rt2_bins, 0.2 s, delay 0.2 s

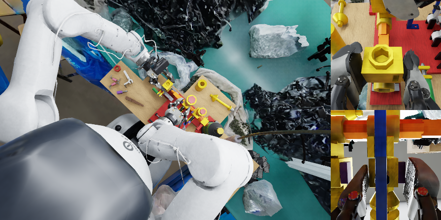R 369 -34 188, 81 -1 -59, 2 100 1, 43. L 382 82 186, -2 -96 -27, -100 2 0, 46. Camera 241 -31 985, 6 6 -100, 69 -73 0

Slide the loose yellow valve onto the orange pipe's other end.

0 128 128 128 128 128 128 255 128 127 128 128 128 128 253
